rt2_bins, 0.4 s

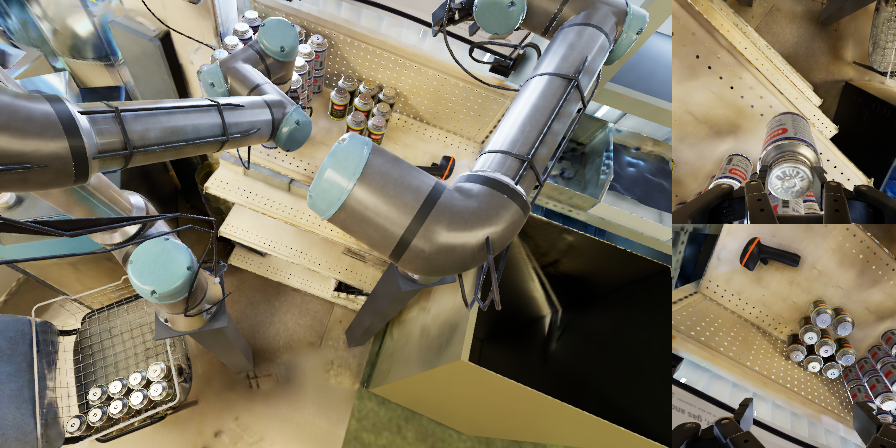R 378 -372 425, 49 0 -87, 2 100 1, 88. L 404 49 187, 34 6 -94, -17 99 1, 44. Camera -298 107 876, 45 -20 -87, -22 -97 11

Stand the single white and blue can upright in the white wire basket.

0 128 128 128 128 128 128 0 99 135 151 128 128 128 196
